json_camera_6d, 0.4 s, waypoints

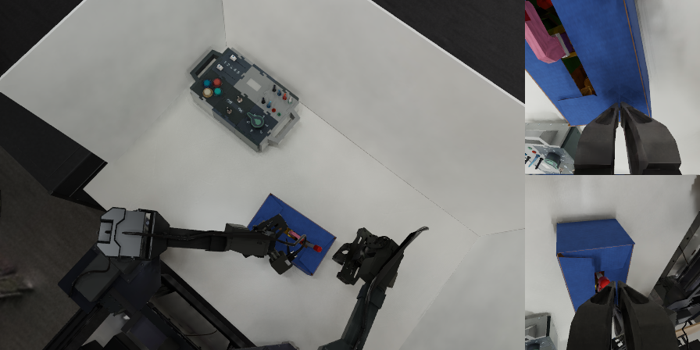R 201 228 1031, -42 27 86, -49 73 -47, 0. L 0 162 1124, 3 -5 100, -81 59 5, 0. Camera 1269, 1 -22 -98
{"right": {"position": [0.201, 0.228, 1.031], "rotation": [0.759, 0.628, 0.174, -0.494, 0.729, -0.474], "gripper": 0.000}, "left": {"position": [0.000, 0.162, 1.124], "rotation": [0.587, 0.810, 0.017, -0.809, 0.585, 0.054], "gripper": 0.000}}

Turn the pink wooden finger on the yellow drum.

{"right": {"position": [0.200, 0.226, 1.029], "rotation": [0.765, 0.623, 0.163, -0.491, 0.728, -0.479], "gripper": 0.000}, "left": {"position": [0.025, 0.174, 1.116], "rotation": [0.209, 0.918, 0.336, -0.977, 0.184, 0.105], "gripper": 0.000}}
